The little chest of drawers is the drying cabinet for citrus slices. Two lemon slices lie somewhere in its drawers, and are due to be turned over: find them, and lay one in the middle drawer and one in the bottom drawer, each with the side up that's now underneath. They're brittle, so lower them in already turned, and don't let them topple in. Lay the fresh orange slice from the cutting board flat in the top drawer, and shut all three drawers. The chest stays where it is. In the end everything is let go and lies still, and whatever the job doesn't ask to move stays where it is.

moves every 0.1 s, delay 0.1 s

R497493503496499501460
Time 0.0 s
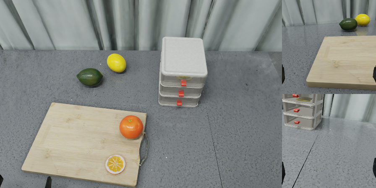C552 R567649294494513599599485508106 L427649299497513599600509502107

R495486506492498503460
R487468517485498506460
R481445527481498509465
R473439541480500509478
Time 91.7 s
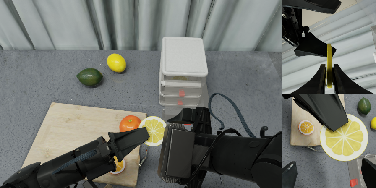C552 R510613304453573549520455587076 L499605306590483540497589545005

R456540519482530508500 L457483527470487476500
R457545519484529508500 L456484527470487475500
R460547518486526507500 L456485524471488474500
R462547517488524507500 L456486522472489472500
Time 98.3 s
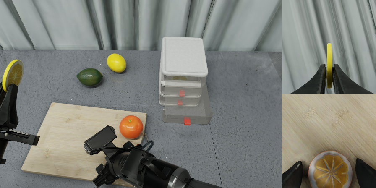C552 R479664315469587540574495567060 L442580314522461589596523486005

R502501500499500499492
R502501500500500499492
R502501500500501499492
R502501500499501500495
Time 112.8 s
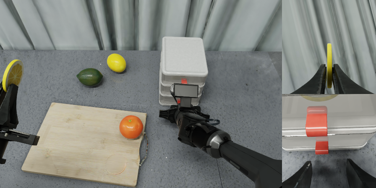C552 R531665359507571571600498492038 L442580314522461589596523486005

R495493510501499503500
R494493507501499503495
R495493505501499503495
R496494503501499503492
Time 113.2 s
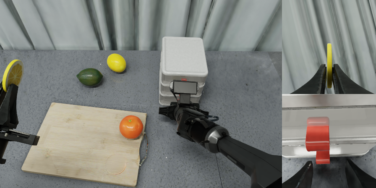C552 R531665362507571570600498492035 L442580314522461589596523486005

R497494503502499503493
R497493503502499503500
R497493503502499503500
R497494503502499502500
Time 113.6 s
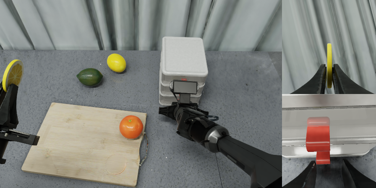C552 R531665362507571570600499492027 L442580314522461589596523486005

R497494502
R497495502
R498496501
R499496501
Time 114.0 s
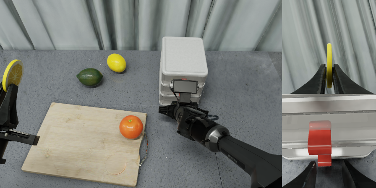C552 R530665362505571570600500492027 L442580314522461589596523486005

R499497500
R500497500
hold
hold
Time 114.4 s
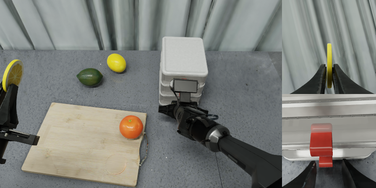C552 R530664362505570571600501493027 L442580314522461589596523486005

hold
R498500500
R496500500
R496501500500500500495
R497502499499500500495
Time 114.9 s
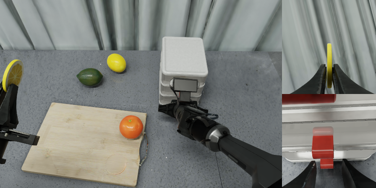C552 R529663363504570571600501493025 L442580314522461589596523486005

R498503499499500499495
R499504499499500499495
R499504498499500499495
R499505498499500499495
